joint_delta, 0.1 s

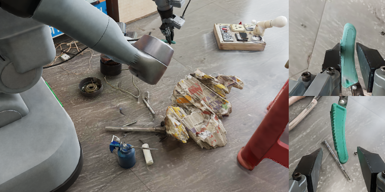R joints -17 66 -70 90 68 -18 48, 479 55 151, 67 27 -70, 58 -78 25, 40. L joints -20 -87 104 -44 -76 36 26, 636 37 172, 18 -8 -98, -92 -37 -14, 18. Camera -138 -844 1008, 40 57 -72, 81 -58 -1

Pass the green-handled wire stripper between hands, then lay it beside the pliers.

R501451510575536481514493 L501500500499500500501482
